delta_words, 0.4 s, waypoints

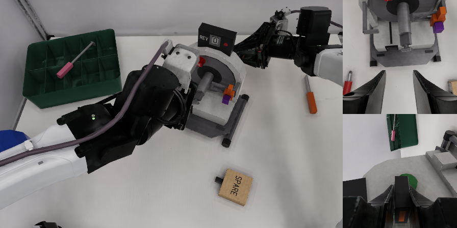R 139 522 489, -86 26 44, 26 96 -7, 18. L -6 475 306, 42 50 75, 87 2 -50, 36. Camera 703, -5 86 50, 100 5 0

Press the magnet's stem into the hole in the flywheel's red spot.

R right 3 up 12 away 1 tipnear 3 cw 1 tipleft 1 close 1 L right 27 down 26 near 27 tipnear 1 cw 17 tipleft 4 open 1
